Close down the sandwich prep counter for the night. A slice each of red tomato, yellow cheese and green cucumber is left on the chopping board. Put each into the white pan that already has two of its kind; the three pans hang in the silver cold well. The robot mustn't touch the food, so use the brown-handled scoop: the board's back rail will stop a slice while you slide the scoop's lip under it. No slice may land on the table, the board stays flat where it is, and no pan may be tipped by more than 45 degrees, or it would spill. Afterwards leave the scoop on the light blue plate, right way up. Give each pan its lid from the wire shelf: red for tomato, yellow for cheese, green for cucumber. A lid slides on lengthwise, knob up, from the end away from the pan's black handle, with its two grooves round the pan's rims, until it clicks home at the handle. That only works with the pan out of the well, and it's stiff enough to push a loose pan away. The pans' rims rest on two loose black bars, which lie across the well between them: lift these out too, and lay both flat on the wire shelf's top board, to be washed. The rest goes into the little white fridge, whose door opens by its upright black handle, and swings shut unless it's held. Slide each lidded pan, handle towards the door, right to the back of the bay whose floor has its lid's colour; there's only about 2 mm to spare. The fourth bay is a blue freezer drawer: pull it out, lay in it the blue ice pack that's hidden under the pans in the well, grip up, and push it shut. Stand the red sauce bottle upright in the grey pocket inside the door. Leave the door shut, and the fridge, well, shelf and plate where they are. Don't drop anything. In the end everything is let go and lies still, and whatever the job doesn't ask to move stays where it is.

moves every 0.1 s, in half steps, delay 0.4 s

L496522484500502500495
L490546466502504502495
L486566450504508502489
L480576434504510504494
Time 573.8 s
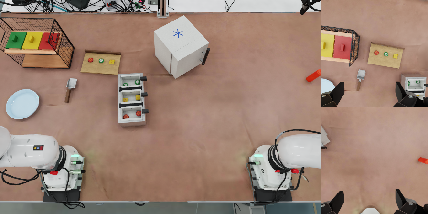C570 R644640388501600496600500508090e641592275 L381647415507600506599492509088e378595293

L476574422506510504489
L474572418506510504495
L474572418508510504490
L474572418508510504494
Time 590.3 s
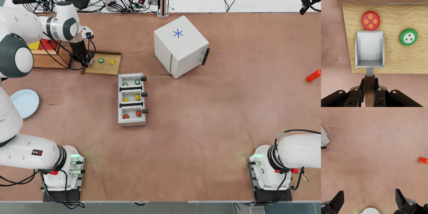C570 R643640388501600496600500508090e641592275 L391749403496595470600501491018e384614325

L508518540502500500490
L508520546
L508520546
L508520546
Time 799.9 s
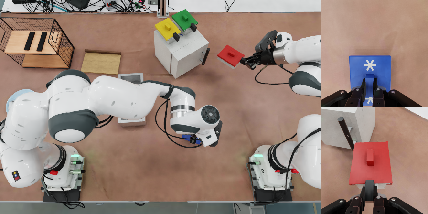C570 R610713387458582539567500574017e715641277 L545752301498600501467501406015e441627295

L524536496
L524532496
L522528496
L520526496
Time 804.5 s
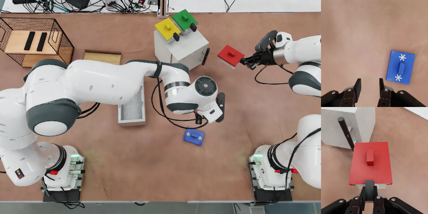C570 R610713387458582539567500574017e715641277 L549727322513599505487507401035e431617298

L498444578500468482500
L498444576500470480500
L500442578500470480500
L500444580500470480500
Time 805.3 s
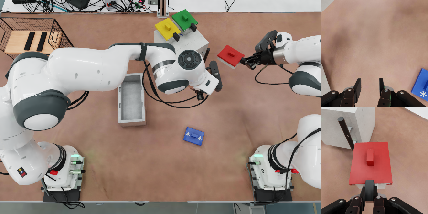C570 R610713387458582539567500574017e715641277 L550713347529595514517510402035e424613300

L508438584500470478500
L510438584502470478500
L510440586502468478500
L512440586500470480500
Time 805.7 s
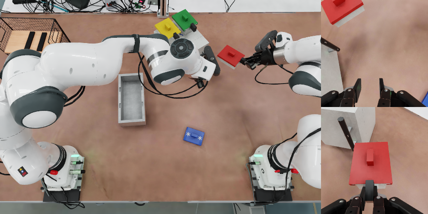C570 R610713387458582539567500574017e715641277 L549706359535591521532509406035e422611301

L512440586502470480500
L520450590502470480500
L528464594502472480500
L540494586502478482500
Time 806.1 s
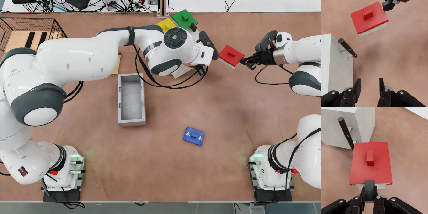C570 R610713387458582539567500574017e715641277 L549698372540587527545507411035e420611302

L550516574502484486500
L554530560502488490500
L548524542502492492500
L546520532502494494500
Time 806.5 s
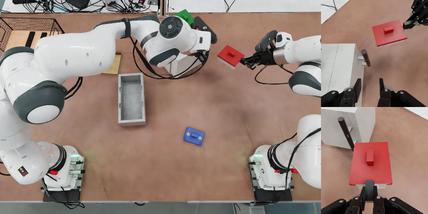C570 R610713387458582539567500574017e715641277 L549691384543584534558503418035e421612304

L540514526502496496500
L536512524
L532510522
L530512520
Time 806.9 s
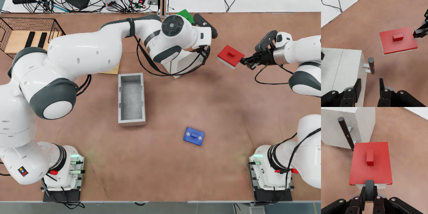C570 R610713387458582539567500574017e715641277 L552695392545582536562500421035e425618308

L528510520
L528510518
L528510518
L524506516
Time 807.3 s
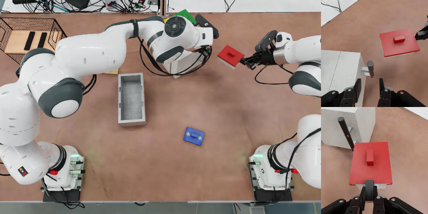C570 R610713387458582539567500574017e715641277 L555698394545582536562500422035e427621310

L522502514
L520498512
L518496510
L516496510
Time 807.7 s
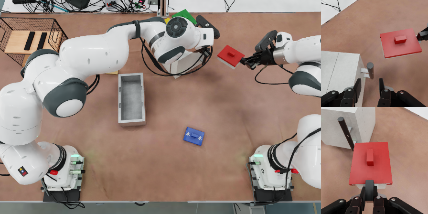C570 R610713387458582539567500574017e715641277 L556700395545582535562499422035e428623311

L514496510
L514498508
L510500504
L506502502
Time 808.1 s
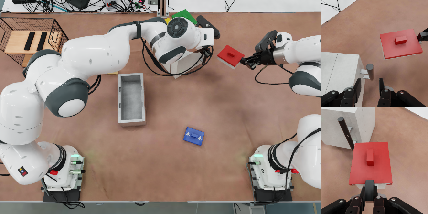C570 R610713387458582539567500574017e715641277 L557701395546582536562499422035e429625311

hold
L496500502
L494498500
L494498500
